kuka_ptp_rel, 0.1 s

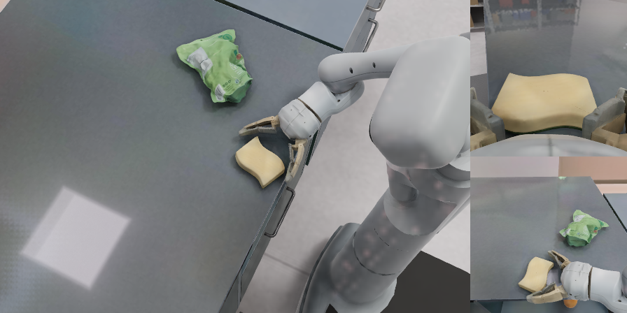R joints -26 0 42 125 98 50 -124, 354 10 345, 35 90 -28, 93 -36 1, 137. Camera 163 523 1602, 18 -35 -92, -89 -46 0

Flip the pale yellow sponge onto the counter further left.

PTP_REL {A1 -0.16, A2 -0.18, A3 0.17, A4 -0.03, A5 0.22, A6 -0.18, A7 -0.22}
GRIP(95.6)
